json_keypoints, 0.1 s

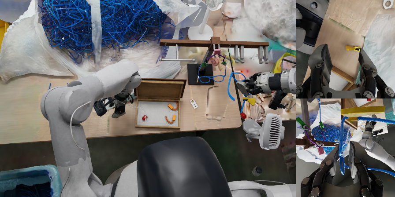R 402 -277 323, 21 66 -72, -86 48 19, 17. L 362 212 81, -34 31 -89, 83 54 -13, 55. Camera 45 54 1144, 34 0 -94, 2 -100 0
{"right": {"points": [376.6, -356.1, 409.5, 417.6, -285.9, 319.4, 385.5, -268.0, 326.4]}, "left": {"points": [402.1, 174.6, 187.7, 393.0, 232.3, 76.3, 330.4, 192.2, 85.9]}}

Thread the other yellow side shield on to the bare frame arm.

{"right": {"points": [376.7, -356.1, 409.7, 410.2, -281.7, 321.1, 393.0, -272.1, 324.8]}, "left": {"points": [399.9, 164.4, 188.7, 400.8, 227.8, 79.9, 333.2, 192.5, 85.7]}}
